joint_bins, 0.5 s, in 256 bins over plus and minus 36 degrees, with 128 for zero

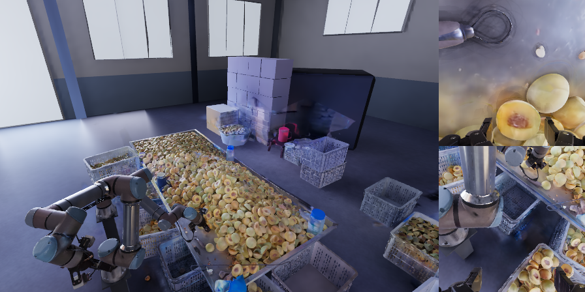R joints -42 -107 94 -49 -78 2, -8 -600 786, 45 19 -87, 65 -74 17, 87. L joints 29 -33 54 -115 -56 -59, 654 -287 439, 52 23 -82, -6 97 23, 67. Camera 106 -1429 1685, 45 79 -41, 87 -50 0

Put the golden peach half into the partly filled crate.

128 128 128 128 128 128 255 129 130 127 127 128 127 190
